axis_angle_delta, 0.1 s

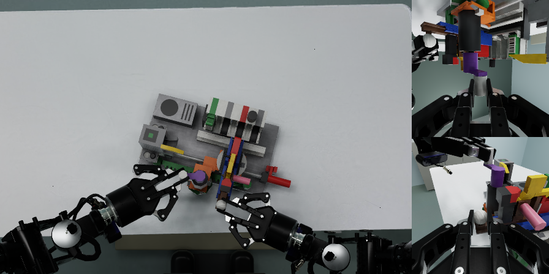R 264 -17 101, 43 87 -25, 90 -44 0, 23. L 326 79 171, 47 -84 -26, 87 49 0, 19. Camera 186 27 1243, 21 0 -98, -1 -100 0

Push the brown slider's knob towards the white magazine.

right position: 0.0 -2.4 -0.1; rotation: -0.88 -0.41 0.24 0.3; gripper: 0.0
left position: 0.0 0.0 0.0; rotation: -0.85 -0.43 -0.30 0.2; gripper: 0.0
